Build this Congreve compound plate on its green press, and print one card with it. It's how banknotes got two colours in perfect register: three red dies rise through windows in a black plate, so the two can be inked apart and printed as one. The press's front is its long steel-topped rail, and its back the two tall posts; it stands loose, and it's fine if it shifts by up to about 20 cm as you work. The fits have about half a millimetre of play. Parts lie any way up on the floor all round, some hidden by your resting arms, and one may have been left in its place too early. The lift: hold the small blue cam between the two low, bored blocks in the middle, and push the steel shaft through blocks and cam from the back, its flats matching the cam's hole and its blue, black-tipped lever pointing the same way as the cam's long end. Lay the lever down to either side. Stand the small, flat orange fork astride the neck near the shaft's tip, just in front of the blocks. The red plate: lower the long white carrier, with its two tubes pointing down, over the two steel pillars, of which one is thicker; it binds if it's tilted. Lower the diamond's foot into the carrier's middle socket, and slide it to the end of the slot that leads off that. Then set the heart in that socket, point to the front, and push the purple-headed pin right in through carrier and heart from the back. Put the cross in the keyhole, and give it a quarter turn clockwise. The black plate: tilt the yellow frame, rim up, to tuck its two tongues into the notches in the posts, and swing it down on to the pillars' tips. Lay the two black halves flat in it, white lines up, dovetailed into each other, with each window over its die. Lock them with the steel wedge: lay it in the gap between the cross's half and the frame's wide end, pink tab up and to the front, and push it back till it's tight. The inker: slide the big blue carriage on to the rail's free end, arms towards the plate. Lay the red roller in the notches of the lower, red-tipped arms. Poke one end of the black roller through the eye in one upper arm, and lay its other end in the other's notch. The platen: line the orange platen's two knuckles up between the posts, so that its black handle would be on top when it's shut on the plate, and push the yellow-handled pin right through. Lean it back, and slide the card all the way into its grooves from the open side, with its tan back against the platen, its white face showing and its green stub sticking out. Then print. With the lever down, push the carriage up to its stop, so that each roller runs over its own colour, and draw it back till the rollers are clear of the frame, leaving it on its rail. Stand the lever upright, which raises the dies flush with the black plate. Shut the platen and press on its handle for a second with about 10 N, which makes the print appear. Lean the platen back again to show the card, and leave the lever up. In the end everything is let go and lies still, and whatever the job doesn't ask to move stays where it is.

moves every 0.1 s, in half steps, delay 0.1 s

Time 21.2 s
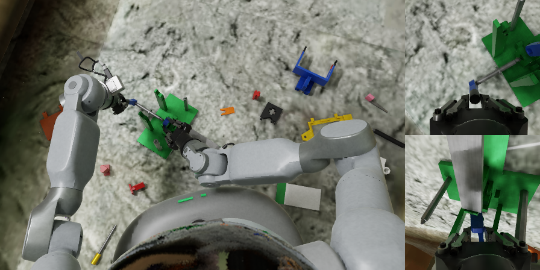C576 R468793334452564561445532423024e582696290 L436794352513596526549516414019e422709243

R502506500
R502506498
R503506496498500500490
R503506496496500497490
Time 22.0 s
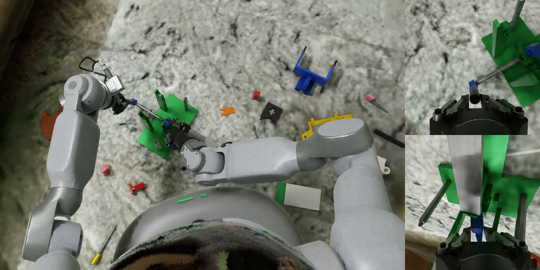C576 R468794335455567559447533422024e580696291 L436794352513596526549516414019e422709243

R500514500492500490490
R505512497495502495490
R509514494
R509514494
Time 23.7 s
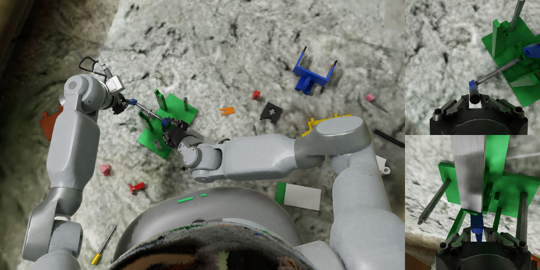C576 R468794335455568558447532421024e580696292 L436794352513596526549516414019e422709243

R509494494503498507490
R505498497
hold
hold
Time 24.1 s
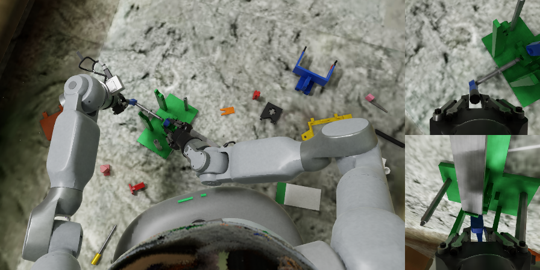C576 R469793334452565559447532422024e582696290 L436794352513596526549516414019e422709243

hold
R498500500502504502490
R498500500504506503490
R498504498
R500504502
R504504503
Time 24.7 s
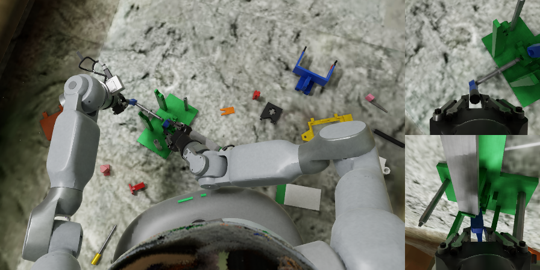C576 R469794334452564561445532423024e582697289 L436794352513596526549516414019e422709243

R506504501
R504504501498500498490
R504504503497500495490
R501500504
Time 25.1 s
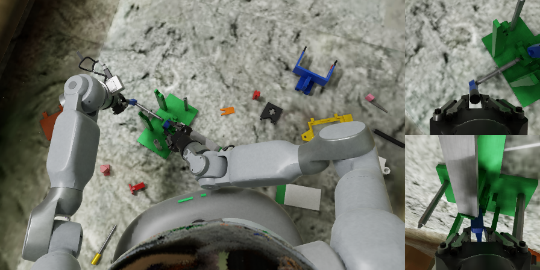C576 R469795333453564560445532423024e581697289 L436794352513596526549516414019e422709243

hold
hold
hold
R499502504499502496490
R499506506496500491490
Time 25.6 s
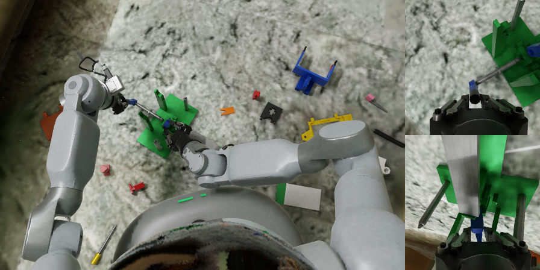C576 R469795334454565560446532423024e581697290 L436794352513596526549516414019e422709243

R497508506494500489490
R497508507494500489490
R497504504497500493490
hold
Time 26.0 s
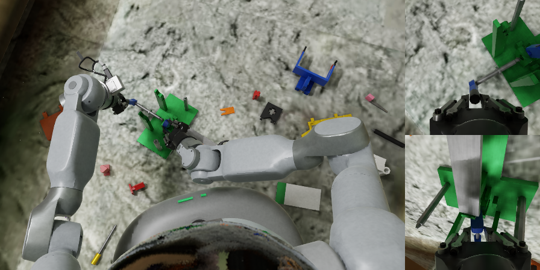C576 R468796334459571557448533421024e578696291 L436794352513596526549516414019e422709243

hold
hold
R499506504498502500490
R499512504494502497490
R498514502
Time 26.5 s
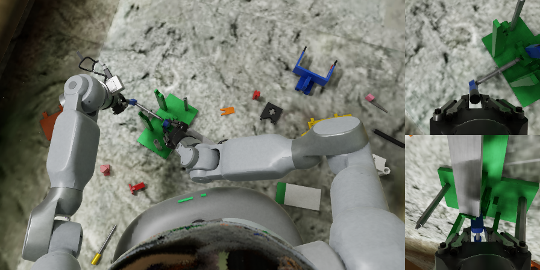C576 R468797335460572557448533421024e578696292 L436794352513596526549516414019e422709243

R498514502
R500510500
R498510498
R498512498
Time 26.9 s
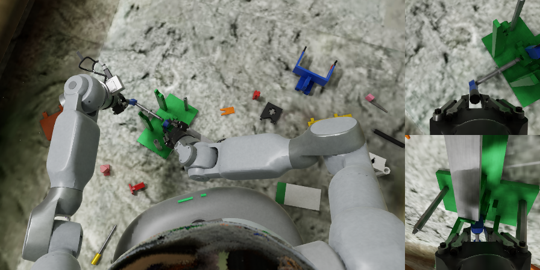C576 R468799335461573556448532421024e576697292 L436794352513596526549516414019e422709243

R498510498
R498504498
hold
hold
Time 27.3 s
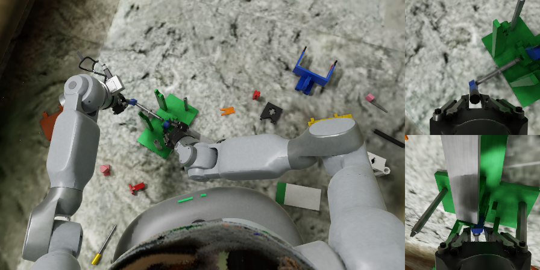C576 R468800335461573556448532421024e576697291 L436794352513596526549516414019e422709243

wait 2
R498502498500500498490 L502498498
R500502500501500496490 L507496497
L507498495
L510502492
L510502492
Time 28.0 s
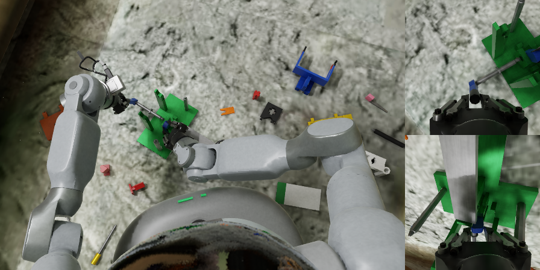C576 R468801334461573556448533421024e575698291 L437793352513596526549517414019e422709242

L509502494
L507502493
L510502492
L512500492
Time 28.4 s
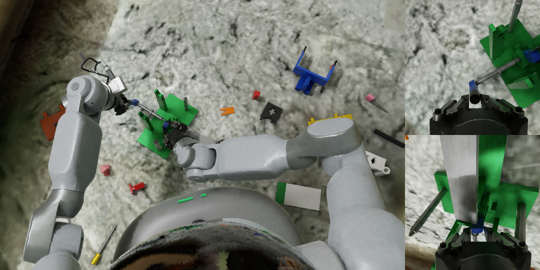C576 R468801335462573556448533421024e575698291 L438793351513596526549517415019e422709242

L511500494
L511500494
L514500492
L514500492e515508495
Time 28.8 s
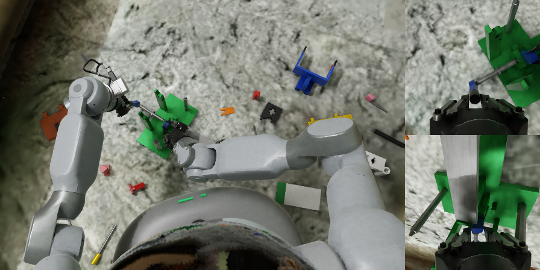C576 R468801335462573556448533421024e575698291 L439793350513596526549517414019e423710241

L511500494e515508495
R500502500 L509500496
L505500497
L505500497
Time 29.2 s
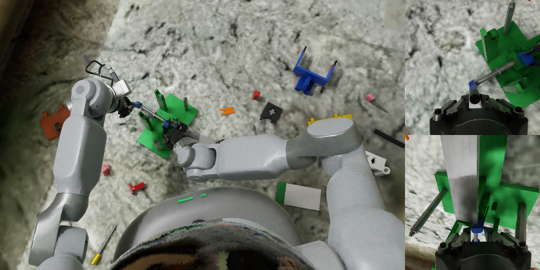C576 R468801335462573556448533421024e575698291 L441793350513596526549517414019e424711240

R500500500 L505500497
R500498500 L505500497
L505500497
R498496498 L505500497
R498496498 L505500497
R498498498 L505500497
R497500495 L505500497
R498500498 L505500497
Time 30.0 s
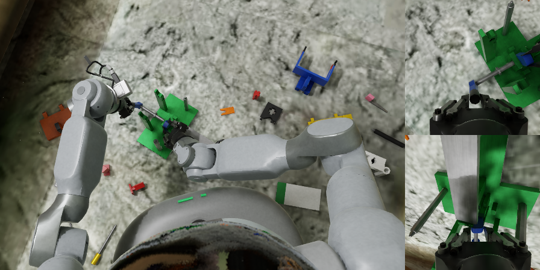C576 R468801335462573556448533421024e575698291 L441793349513596526549517414019e425711239

R498502498 L505500497
R500502500 L504500499
L502500498
R500500500 L504500499
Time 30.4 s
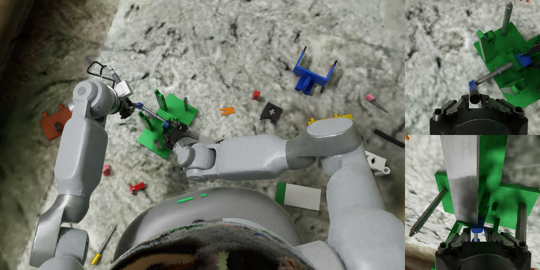C576 R468801335462573556448534421024e575698291 L442793349513596526549517414019e425711239

R500498498 L504500499
hold
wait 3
R498500500500498500514
R498500500500498500508
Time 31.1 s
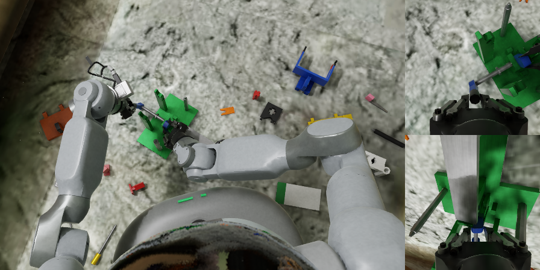C576 R468801335462573556449533421024e575698291 L442793349513596526549516414019e425711239

R500500500500500500507
R500500500
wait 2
R503494494
R506488489
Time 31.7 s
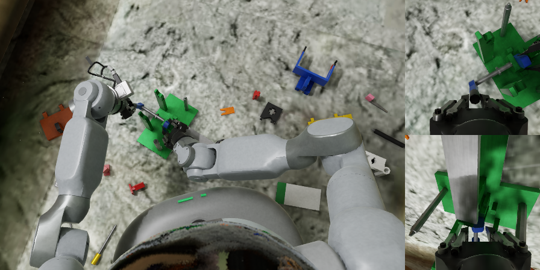C576 R468800335462573556449534421031e575697291 L442793349513596526549516414019e425711239

R509480483
R512476482
R514474480
R516472479
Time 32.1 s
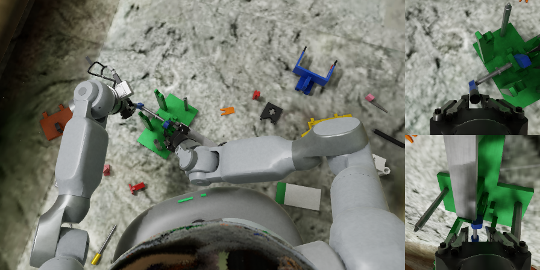C576 R470797332462573556449534421031e578696291 L442793349513596526549516414019e425711238

R511482486 L499502496509500496490
R503494494 L496504491518500491490
L493508484523500486490
L493510482525500484490
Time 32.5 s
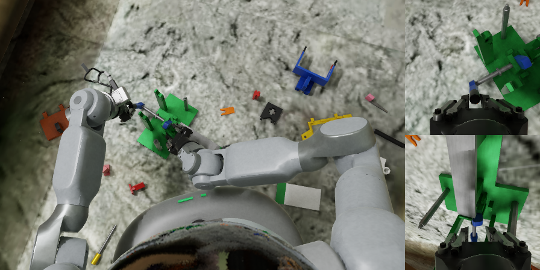C576 R472794329462573556449534421031e581696291 L442794348518592534550521416019e425713232

L493512482528500483490
L493512482528500483490
L491514482526498482490
L491516482526498482490
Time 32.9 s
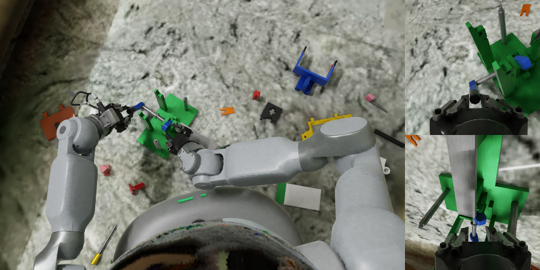C576 R472794329462573556449534421031e581696291 L441795345528581551553531421019e425715218

L491518484526500482490
L492518486526500482490e492496468
L492520486526500482490e492496478
L492520486525500484490
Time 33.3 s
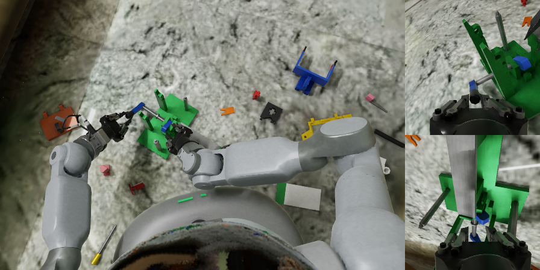C576 R472794329462573556449533421031e581696291 L440798343538565565557539428019e425715210

L494514491514498490490
L496516491512498490490
L497514493516500489490
L495516493514498488490
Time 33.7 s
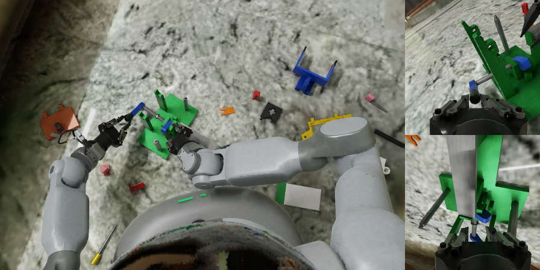C576 R472794329462573556449534421031e581696291 L439799342543553573560544433019e425715209

L495516495514498488490
L495516495516498489490e491496527
L495518493516498489490e488496532
L499512496509500494490
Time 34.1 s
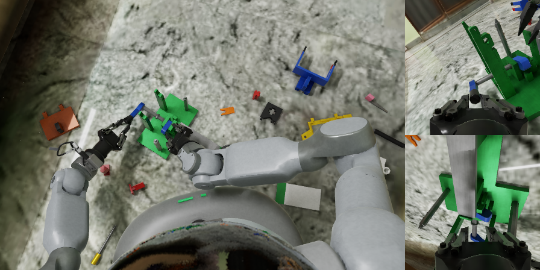C576 R472794329462573556449534421031e581696291 L438801341546539579564546439019e425715213

L498508498
L500504500
hold
hold
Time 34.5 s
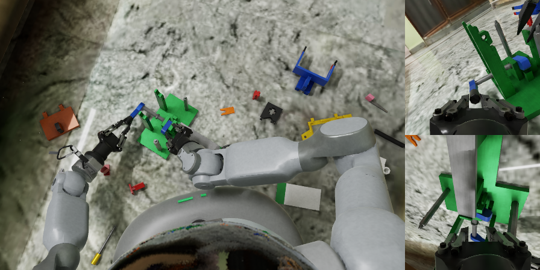C576 R472794329462573556449533421031e581696291 L438802341547536580565547440019e424715215

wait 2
L500502498498498500490
L501502496494498497490
L505502495
L507498495
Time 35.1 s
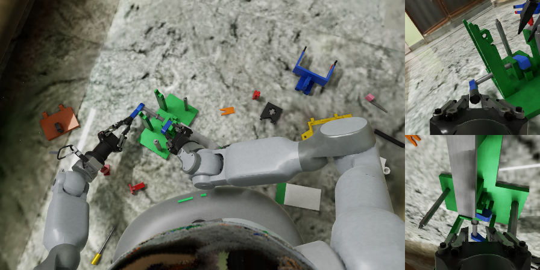C576 R472794329462573556449533421031e581696291 L438803340547538580567545440019e424715215

L507498493
L509498494e485496491
L509498494e484494489
L514498492
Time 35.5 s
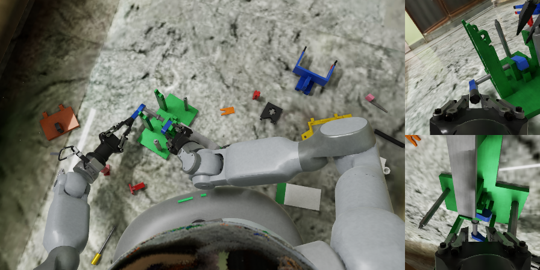C576 R472794329462573556449533421031e581696291 L439803340546538580567544440019e423715213

L516498491
L516498489
L514498490
L514498490
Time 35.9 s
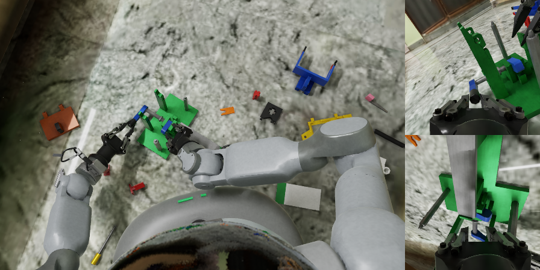C576 R472794329462573556449533421031e581696291 L441803338547538580567544440019e423715212

L514498490e490496488
L516498491e488494490
L513498494
L507498497
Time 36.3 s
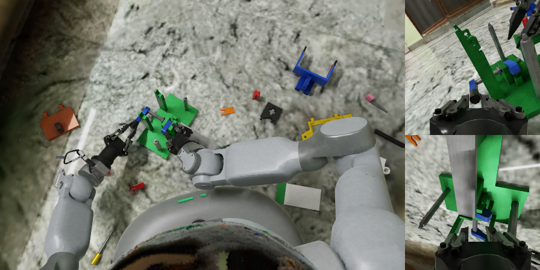C576 R472794329462573556449533421031e581696291 L443803337546538580567544440019e422714210

L505498497
L505498497
L505498497
L505498497
L505498497
hold
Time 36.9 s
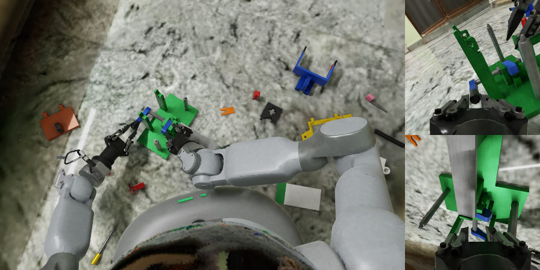C576 R472794329462573556449533421031e581696291 L444803337547538580567544440019e422714210

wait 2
L498506498502494502490
L498514498504488503490
L498518498504486501490
L498520500502488500490
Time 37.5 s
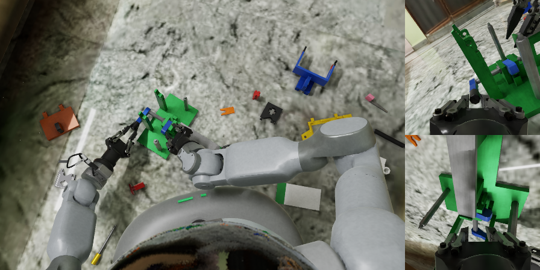C576 R472794329462573556449533421031e581696291 L443804336543536583569546444020e423715208

L498518500500490500490
L498518500500490500490e502500502
L498518500500490500490e501500504
L500516498500492502490
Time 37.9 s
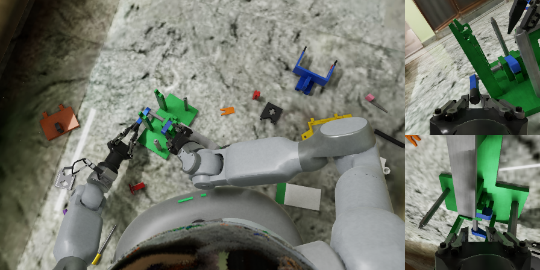C576 R472794329462573556449533421031e581696291 L443806336537535586573547450020e425715208

L500512500
L500508500
L502506500
L502506500
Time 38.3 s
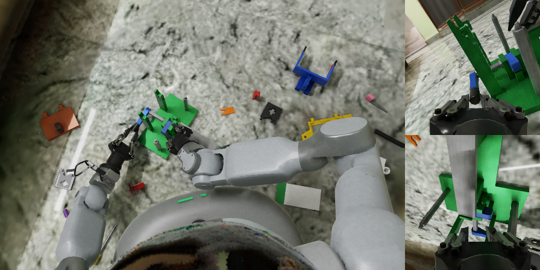C576 R472794329462573556449533421031e581696291 L443808336534535587574547452020e426716208

L500506500
hold
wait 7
L502500500500500500514
L502500500500500500509
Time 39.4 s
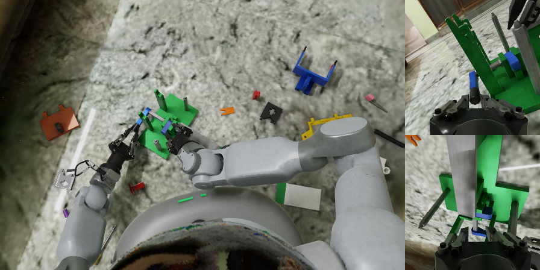C576 R472794329462573556449533421031e581696291 L443808336534535587574547452020e426716209

L500498500500500498507
L494498501
L494498501
L494498501
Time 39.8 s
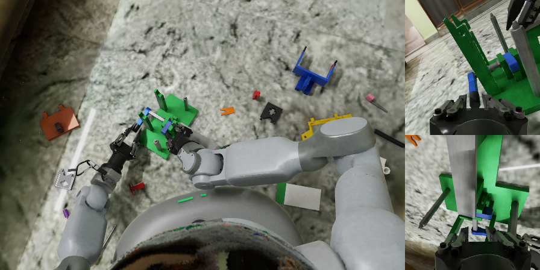C576 R472794329462573556449533421031e581696291 L444809336534535587574547452027e426716209

L491494492
L488492486
L482490474
L479488470
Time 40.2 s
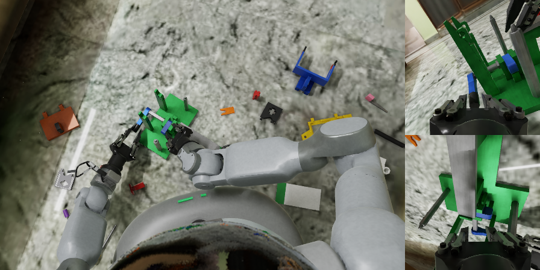C576 R472794329462573556449533421031e581696291 L444808334535535587574547452027e425715207

L478486465
L478484465e470484464
R505486497491510504500 L484488479e473488479
R510472492480522510500 L493494493
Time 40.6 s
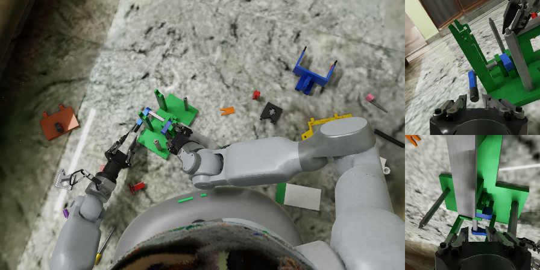C576 R472794329462574555448532421031e582696291 L440805328534535587574546452027e422714200

R511460494479528514500 L498496500
R513460498479528514500 L492498499
R514464499479528514500 L492498499
R517464505481528513500 L492498499
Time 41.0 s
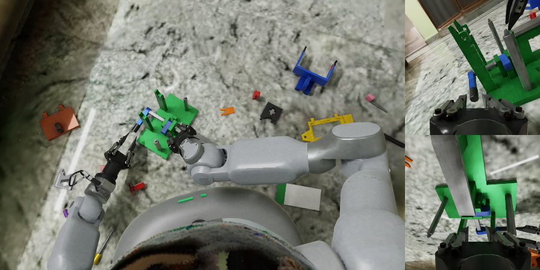C576 R475788328466579550431515429031e586696288 L441805328535535587574547452027e421713200

R521468506479530512500 L494498499
R521468508479530512500 L496498499
R524470513482530511500
R526474513482530511500 Le487496504
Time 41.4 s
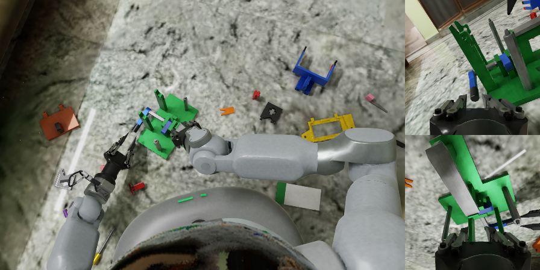C576 R480783328469584545417499444031e591696285 L440805328534535587574547452027e421713200

R528476515482532511500 Le485494505
R529478518484532509500
R529480520484532509500
R529484520482532509500
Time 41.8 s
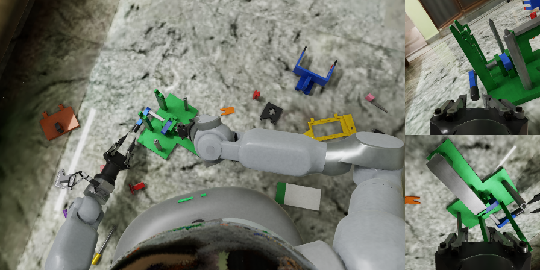C576 R486779330473588539407487466031e594697282 L440805327534535587574547452027e419712200

R532486522482532509500
R532488522484532507500
R536492525485534505505e503510482
R534496525485534505505
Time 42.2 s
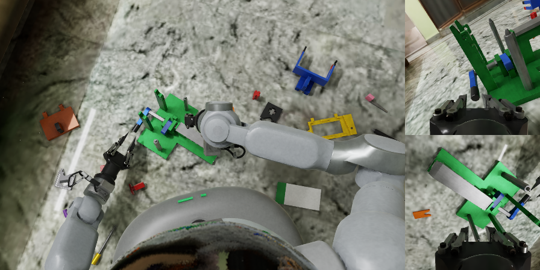C576 R492777334477591534403479490032e596697280 L440805328534535587574547452027e419712200

R532500524484534507505
R532500524485534505500
R536504525485534503500 Le489496506
R532506526485534503500 Le487496506
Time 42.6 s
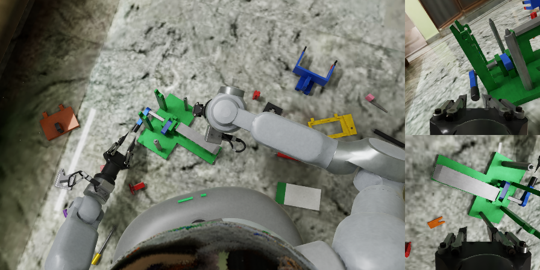C576 R499777338481594528404476516037e596699278 L440805328534535587574547452027e419712200

R532512524485536503500
R530514524485536503500
R530518522485534503500
R528520524486536501500e490500510
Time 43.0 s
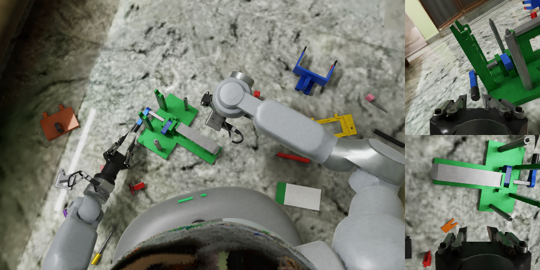C576 R506780343485596522412477542037e594700278 L440805328534535587574547452027e417712201

R529526522486536499505e487498514
R527526521488534500505
R525532517488536500500
R523532517488536500500
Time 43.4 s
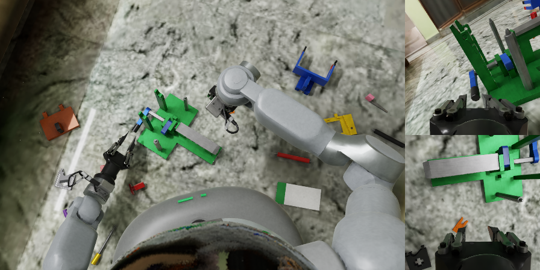C576 R512785347489598516426481565041e591701279 L440805328534535587574547452027e417712201

R518538514486536499500
R518542514486536499500e472500517 Le489496506
R514544513488536498500e470500519 Le489496506
R516546513491534494500
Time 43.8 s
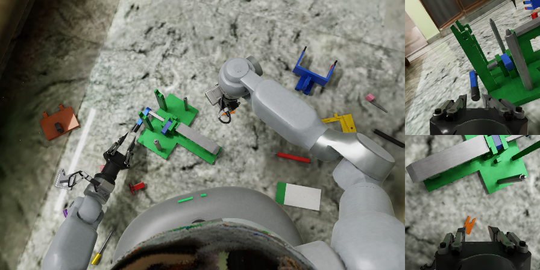C576 R516792350493599509446488584041e586702281 L440805328534535587575547452027e416711201

R507550503489532496500
R501544504490528498500
R501534506494524499500
R500528502496518499500
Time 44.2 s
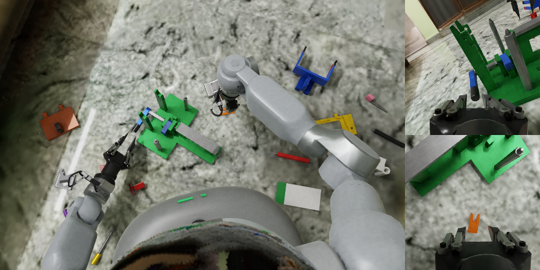C576 R519802351497600504465495594041e579703282 L440805328534535587574547452027e416711201

R498522502496514499500e482498511
R496518501496512499500e483496513
R500514502498508498500
R498516498498506498500
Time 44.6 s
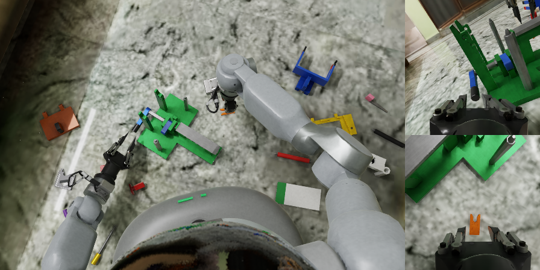C576 R519806352498600502475498597041e575704284 L440805328534535587574547452027e416711201

R496516499496508497500
R496514501496508499500
R494508501498506500500 Le491496506
R498504500 Le491496506
